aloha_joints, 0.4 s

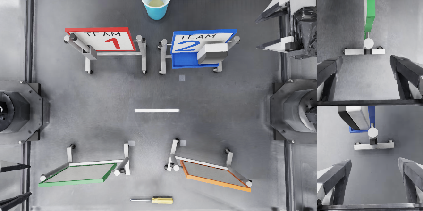R joints -62 -29 38 32 67 -72, 181 -247 220, -2 56 -83, 100 2 -1, 56. L joints -75 -35 43 33 76 -85, -162 299 219, 1 -55 -84, -100 -7 4, 56. Camera -7 -9 722, 4 0 -100, 0 -100 0
[-1.301, -0.616, 0.747, 0.579, 1.319, -1.480, 0.98, -1.084, -0.501, 0.669, 0.563, 1.164, -1.256, 0.98]

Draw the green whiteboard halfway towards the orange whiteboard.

[-1.323, -0.575, 0.764, 0.620, 1.309, -1.516, 1.00, -1.084, -0.501, 0.669, 0.563, 1.164, -1.256, 1.00]
